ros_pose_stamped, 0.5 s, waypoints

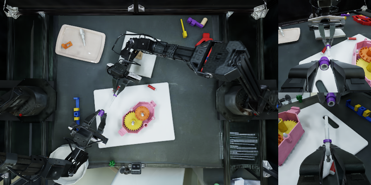R 35 84 59, -86 39 -34, 43 90 -7, 7. L -54 142 97, 81 -40 -43, -45 -89 -1, 21. Camera 15 -8 701, 3 -1 -100, 0 -100 1
right_pose: {position: {x: 0.0352, y: 0.0842, z: 0.0594}, orientation: {x: -0.199, y: -0.793, z: -0.101, w: 0.567}}
right_gripper: {position: 0.0066}
left_pose: {position: {x: -0.0543, y: 0.1425, z: 0.0965}, orientation: {x: 0.823, y: -0.197, z: 0.519, w: 0.118}}
left_gripper: {position: 0.0214}

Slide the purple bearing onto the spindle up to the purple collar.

right_pose: {position: {x: 0.0454, y: 0.0895, z: 0.0710}, orientation: {x: -0.197, y: -0.793, z: -0.121, w: 0.563}}
right_gripper: {position: 0.0000}
left_pose: {position: {x: -0.0543, y: 0.1392, z: 0.1004}, orientation: {x: 0.825, y: -0.193, z: 0.517, w: 0.121}}
left_gripper: {position: 0.0001}
